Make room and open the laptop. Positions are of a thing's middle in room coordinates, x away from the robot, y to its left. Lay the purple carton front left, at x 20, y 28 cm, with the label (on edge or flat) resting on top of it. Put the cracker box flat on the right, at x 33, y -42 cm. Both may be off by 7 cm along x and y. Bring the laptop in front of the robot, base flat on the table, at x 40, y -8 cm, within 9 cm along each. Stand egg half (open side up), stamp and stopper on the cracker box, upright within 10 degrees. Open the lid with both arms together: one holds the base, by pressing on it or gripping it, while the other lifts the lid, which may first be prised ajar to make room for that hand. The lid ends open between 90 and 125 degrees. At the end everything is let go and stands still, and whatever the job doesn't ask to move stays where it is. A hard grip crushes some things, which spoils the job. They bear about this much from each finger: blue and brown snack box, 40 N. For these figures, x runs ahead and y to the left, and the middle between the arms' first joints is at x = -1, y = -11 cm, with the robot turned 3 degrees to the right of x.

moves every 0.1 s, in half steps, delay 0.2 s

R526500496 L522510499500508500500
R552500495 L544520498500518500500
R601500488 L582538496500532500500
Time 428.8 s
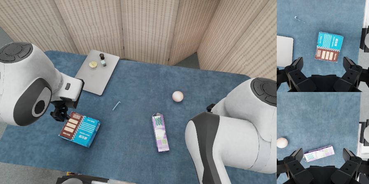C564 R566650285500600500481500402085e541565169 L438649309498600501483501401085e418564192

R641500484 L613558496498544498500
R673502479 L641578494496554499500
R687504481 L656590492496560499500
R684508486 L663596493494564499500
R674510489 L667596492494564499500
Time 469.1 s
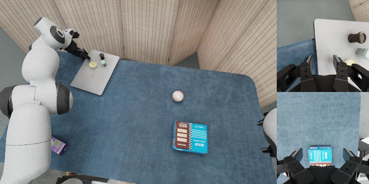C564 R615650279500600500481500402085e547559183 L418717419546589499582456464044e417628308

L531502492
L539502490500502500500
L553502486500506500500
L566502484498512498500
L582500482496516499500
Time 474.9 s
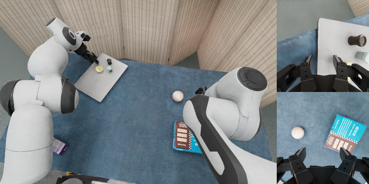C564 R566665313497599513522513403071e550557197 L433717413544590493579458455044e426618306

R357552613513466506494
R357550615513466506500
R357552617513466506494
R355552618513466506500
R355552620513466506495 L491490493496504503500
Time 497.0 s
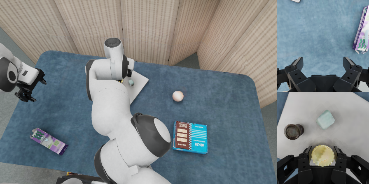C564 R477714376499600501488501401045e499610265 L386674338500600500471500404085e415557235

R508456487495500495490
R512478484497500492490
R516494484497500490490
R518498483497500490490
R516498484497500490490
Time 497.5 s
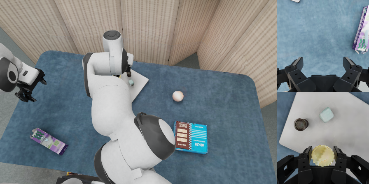C564 R475705377496600502488501401045e500606264 L386674338500600500471500404085e415557236

R514498486497502492490
R510496488497502494490
R505496491
R501496492
R497496494
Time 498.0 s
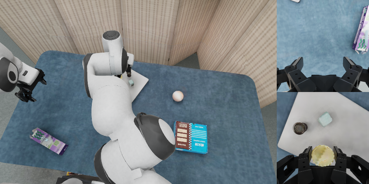C564 R478705375499600500489500401045e500606264 L386674338500600500471500404085e415557236

R497496496
hold
hold
hold
hold
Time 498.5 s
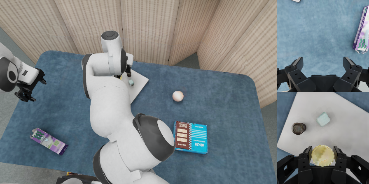C564 R477705374500600500488500401045e500605263 L386674338500600500471500404085e415557236

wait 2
R506478497
R509454493
R538434468500496500490
R564420442500492502490
R598436409498488502490
R619458386499484504490
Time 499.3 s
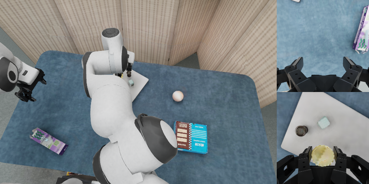C564 R480699374501600500489500401045e501601261 L386674338500600500471500404085e415557236

R633482372501480506490
R636496363501480506490
R634500364503478506490
R632498366503478506490
R629492372505478505490
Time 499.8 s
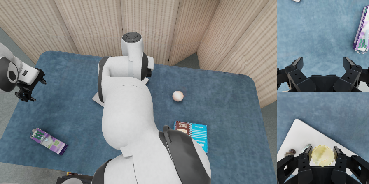C564 R504693356502600498497498400045e510581249 L386674338500600500471500404085e415557236

R626490377505478505490
R624486381505480507490
R623486383505480509490
R621484388508480511490
R620484390508480511490
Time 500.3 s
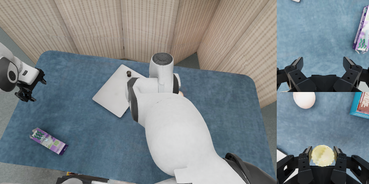C564 R532694332504600497508496400045e527566236 L386674338500600500471500404085e415557236

R616482393508480513490
R617480396510482515490
R619478402512486514490
R624476406512488514490
R623484412512490514490
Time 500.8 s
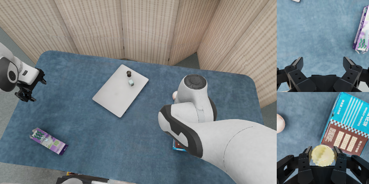C564 R557695309506600494523493403045e555559221 L386674338500600500471500404085e415557236

R619492416512488510490
R592516440509490509490
R570536464507494505490
R541542492506496501490
R530542510506498497490
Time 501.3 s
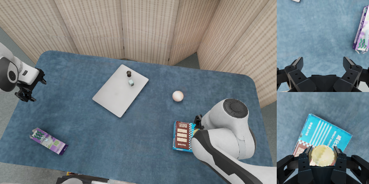C564 R577697290499600497530498405045e573560201 L386674338500600500471500404085e415557236

R527540520503500493490
R530540524503500492490
R534528525503502490490
R538514525503502490490
R540504525503502490490
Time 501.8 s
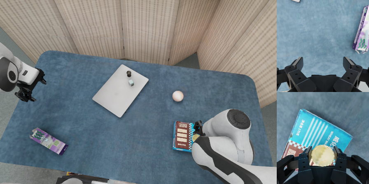C564 R577704287495600499532501405045e573560205 L386674338500600500471500404085e415557236

R536498525503502493490
R534494527503504493490
R534494527505504495490
R534494525503502493490
R527496518501500494490
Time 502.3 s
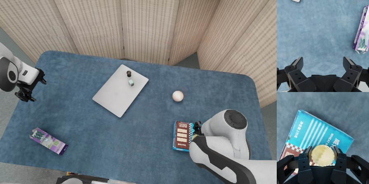C564 R578706288497600499532500405045e570559210 L386674338500600500471500404085e415557236

R516498512
R505500505
hold
R495500497
R495500497
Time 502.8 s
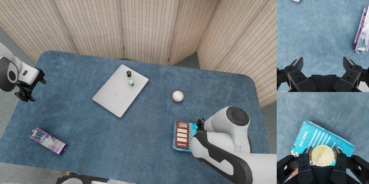C564 R582706291500600500532500405045e567559213 L386674338500600500471500404085e415557236

R495498497
R495498497
R495498497
R495498497
R495498497
R495498497
R495498497
R495498497500502502518
R495498497500502502518
R496498499500502502518
R496498499500500502512
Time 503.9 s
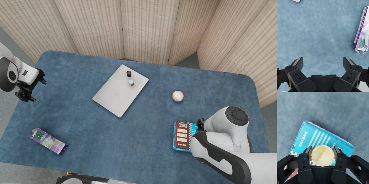C564 R582706291500600500532499405048e567559213 L386674338500600500471500404085e415557236

R496472499
R498446498
R477426525500496500500
R459412554504492501500
R426430593504486501500
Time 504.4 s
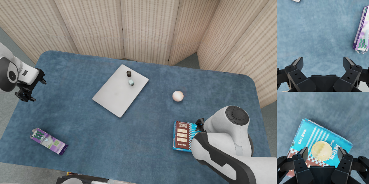C564 R581703290500600498532499405063e569559210 L386674338500600500471500404085e415557236

R402458619502480498500
R382486636495478497500
R375506645493472491500
R389516653492470483500
R404520663494470475500
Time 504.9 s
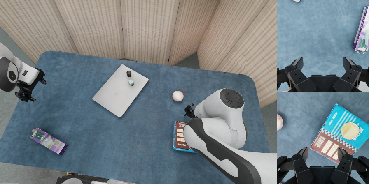C564 R562691305490599503539507408063e569560208 L386674338500600500471500404085e415557236

R411518670498470470495
R409520671500468470495
R400522666498468474495
R396524660497468480500
R393522659496470486500
